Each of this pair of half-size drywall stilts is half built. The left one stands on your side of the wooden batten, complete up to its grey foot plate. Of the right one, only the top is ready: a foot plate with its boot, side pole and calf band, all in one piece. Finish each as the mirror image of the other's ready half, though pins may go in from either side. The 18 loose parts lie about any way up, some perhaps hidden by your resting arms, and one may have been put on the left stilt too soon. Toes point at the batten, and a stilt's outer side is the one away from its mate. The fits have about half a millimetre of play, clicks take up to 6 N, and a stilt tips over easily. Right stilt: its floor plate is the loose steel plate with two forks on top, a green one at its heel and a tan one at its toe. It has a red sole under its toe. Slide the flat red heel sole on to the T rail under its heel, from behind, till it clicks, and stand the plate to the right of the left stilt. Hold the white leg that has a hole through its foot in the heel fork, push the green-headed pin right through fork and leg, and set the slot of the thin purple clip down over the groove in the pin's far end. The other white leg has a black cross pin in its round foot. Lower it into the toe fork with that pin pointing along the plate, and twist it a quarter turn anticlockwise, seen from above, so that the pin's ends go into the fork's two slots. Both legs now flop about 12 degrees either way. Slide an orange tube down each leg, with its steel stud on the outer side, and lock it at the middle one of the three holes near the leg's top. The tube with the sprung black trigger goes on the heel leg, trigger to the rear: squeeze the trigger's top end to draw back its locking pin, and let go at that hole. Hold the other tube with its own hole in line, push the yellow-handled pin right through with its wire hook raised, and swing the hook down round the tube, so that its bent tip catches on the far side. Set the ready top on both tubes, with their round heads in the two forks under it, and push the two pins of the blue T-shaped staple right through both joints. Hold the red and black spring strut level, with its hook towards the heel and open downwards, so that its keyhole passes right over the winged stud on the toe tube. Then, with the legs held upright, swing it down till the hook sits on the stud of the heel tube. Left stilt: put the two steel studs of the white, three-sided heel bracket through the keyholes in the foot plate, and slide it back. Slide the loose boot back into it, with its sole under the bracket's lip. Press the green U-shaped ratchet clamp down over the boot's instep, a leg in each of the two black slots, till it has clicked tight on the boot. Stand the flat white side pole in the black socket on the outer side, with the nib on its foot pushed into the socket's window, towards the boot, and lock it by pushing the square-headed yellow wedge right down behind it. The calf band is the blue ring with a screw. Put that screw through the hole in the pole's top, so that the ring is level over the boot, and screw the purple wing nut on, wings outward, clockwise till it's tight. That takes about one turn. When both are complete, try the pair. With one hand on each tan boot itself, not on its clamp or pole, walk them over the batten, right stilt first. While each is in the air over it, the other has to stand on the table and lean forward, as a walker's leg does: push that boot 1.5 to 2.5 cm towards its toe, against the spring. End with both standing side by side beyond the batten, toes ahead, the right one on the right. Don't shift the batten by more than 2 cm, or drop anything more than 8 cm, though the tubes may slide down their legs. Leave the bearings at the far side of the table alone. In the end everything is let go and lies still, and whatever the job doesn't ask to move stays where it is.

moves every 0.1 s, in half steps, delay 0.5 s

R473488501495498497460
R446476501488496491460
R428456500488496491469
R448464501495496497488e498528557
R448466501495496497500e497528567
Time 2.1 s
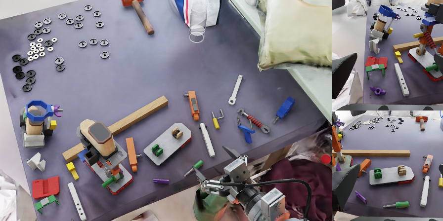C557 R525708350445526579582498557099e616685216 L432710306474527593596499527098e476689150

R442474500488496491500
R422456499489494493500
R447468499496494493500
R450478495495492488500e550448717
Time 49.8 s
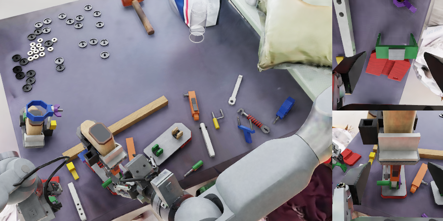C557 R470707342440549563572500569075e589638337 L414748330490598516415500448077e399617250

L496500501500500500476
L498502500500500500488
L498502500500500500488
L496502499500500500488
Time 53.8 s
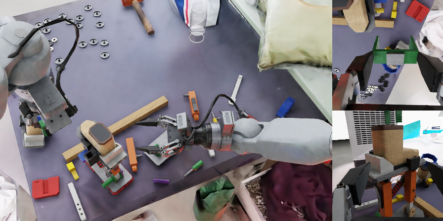C557 R478701360401489494494503600075e609652326 L432676356486597517422499437057e415587259

R504500507 L535558507497498497490
L524540502
R501504496 L517530504
R501506496 L517528506
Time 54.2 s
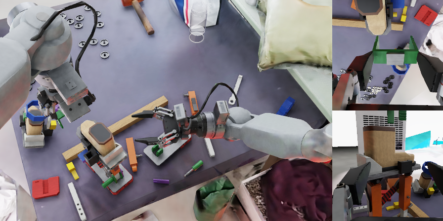C557 R476702366403482483483499599075e598661326 L442675361487598515424500435057e421586265

R501504496e503520486 L520532503
Re504522484 L514526502498498500490
R501496504 L512520501
R500496502 L510516502
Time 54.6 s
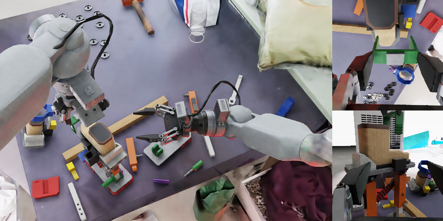C557 R477703368403482484484499599075e597665324 L447684362487598514425500434057e424589269

L508514502
L508514502
Re502518486 L510514502e497518505
Re502520484 L510514502e496520507
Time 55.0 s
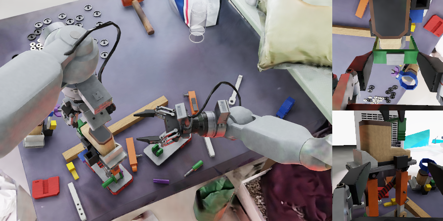C557 R477704368403482484484499599075e598668322 L450689363488598513425499434057e425591272

R501494502 L508508500
hold
hold
hold
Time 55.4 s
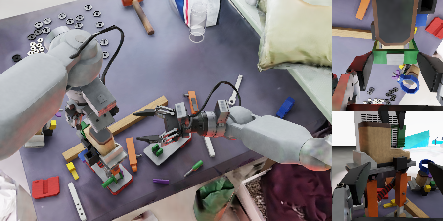C557 R477704368403482484484499599075e598668322 L451692363487598513425499433057e426593273

hold
L500504498
L499510496500500498490
L500514492
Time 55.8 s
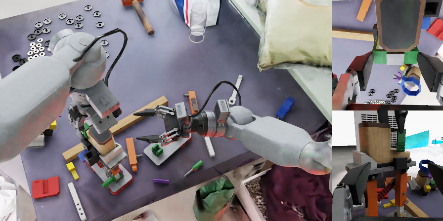C557 R477703368403482484484499599075e598670320 L453693363488598513425499434057e425595273

L500512492
L503508497
L502504499
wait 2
L502508500
